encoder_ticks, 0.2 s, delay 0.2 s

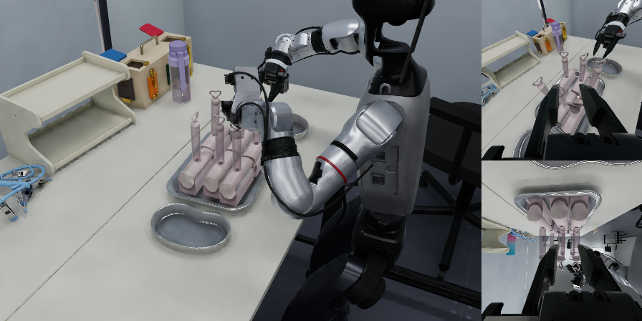R joints -83 -67 102 36 -102 22 -75, 317 -146 128, 6 81 -58, -100 7 -2, 31. L joints -40 57 8 -35 -63 71 -19, 300 81 222, 60 -69 -39, -79 -60 -15, 31. Camera -73 907 735, 32 -75 -58, -92 -40 0
1098,1281,3204,2458,892,2294,1195,31,1590,2692,2137,1645,1334,2858,1828,31

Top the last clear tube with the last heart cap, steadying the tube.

1044,1308,3320,2511,944,2310,1175,32,1846,2735,2389,1706,1353,2734,1612,31
